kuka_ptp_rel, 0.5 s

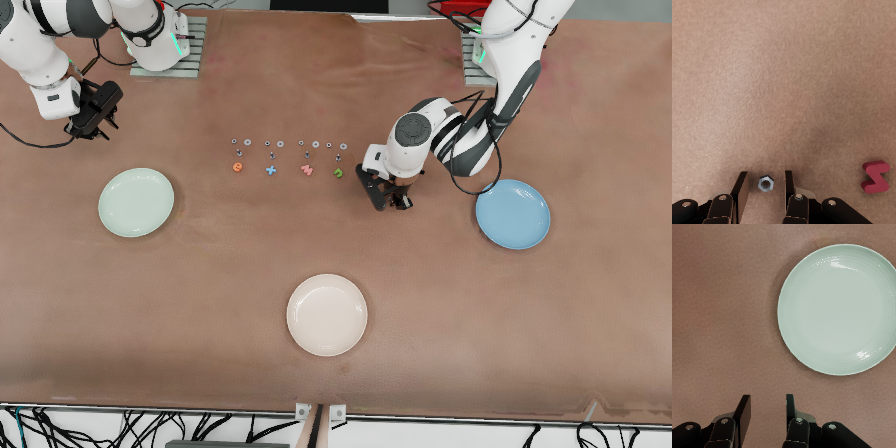R joints 6 -23 -7 -160 -5 139 -59, 361 -530 174, 0 1 -100, 88 -47 0, 32. L joints -20 32 -16 -120 18 149 12, 455 178 13, 0 0 -100, -89 -46 0, 33. Camera 870 25 1033, -31 0 -95, -2 100 1

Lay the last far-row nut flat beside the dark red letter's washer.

R: GRIP(31.9)
L: PTP_REL {A1 0.16, A2 0.30, A3 -0.14, A4 0.15, A5 0.26, A6 0.29, A7 -0.19}
L: GRIP(0.0)
